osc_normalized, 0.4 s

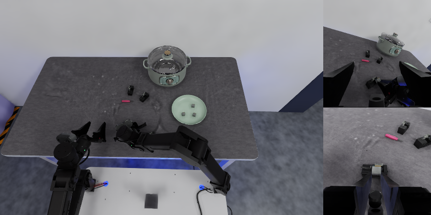R 291 148 52, 73 39 -56, 48 -88 1, 16. L 221 252 206, 94 -30 -13, -23 -89 39, 88. Camera -122 -44 926, 52 1 -86, 1 -100 -1

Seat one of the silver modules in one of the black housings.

[0.019, 0.011, -0.065, 0.009, -0.006, 0.014, 0.96, 0.000, 0.000, 0.000, 0.000, 0.000, 0.000, -1.00]
